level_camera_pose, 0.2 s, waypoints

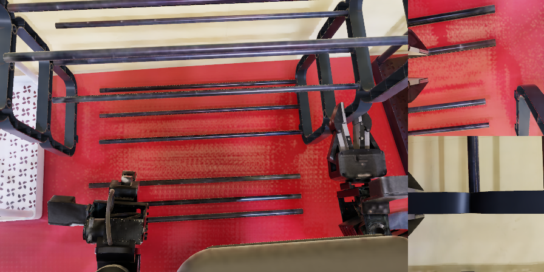R 258 643 192, -5 -1 100, 100 4 5, 23. L -165 829 82, -8 88 47, 10 -46 88, 29. Camera 902, 0 97 22, 100 0 0
R565661298495499600600504505023 L459707271492588547510454588029

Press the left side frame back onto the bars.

R565661298495499600600504505000 L456703270491581558519444581032
